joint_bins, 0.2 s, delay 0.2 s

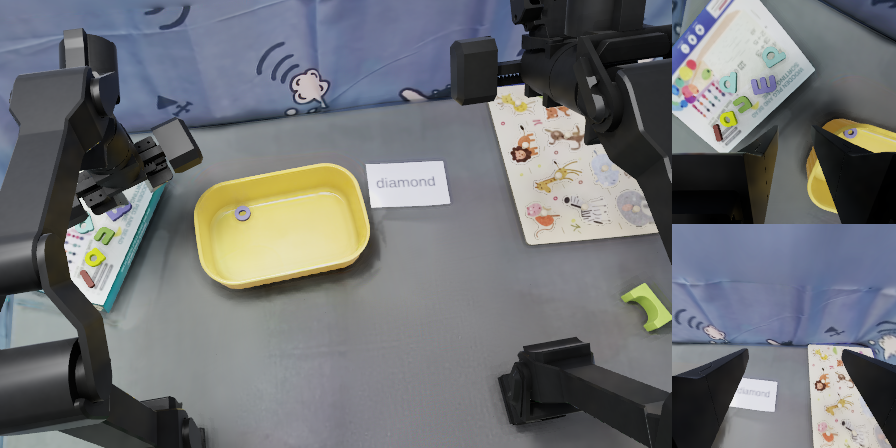R joints 1 71 73 -44 1 0, 354 -231 283, 75 -2 -66, -1 -100 2, 85. L joints 1 97 78 -64 -3 -21, 329 241 124, 11 6 -99, 37 -93 -1, 31. Camera -22 42 784, 37 -7 -93, -16 -99 1

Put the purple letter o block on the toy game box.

128 128 128 128 128 128 253 106 145 123 143 130 121 93
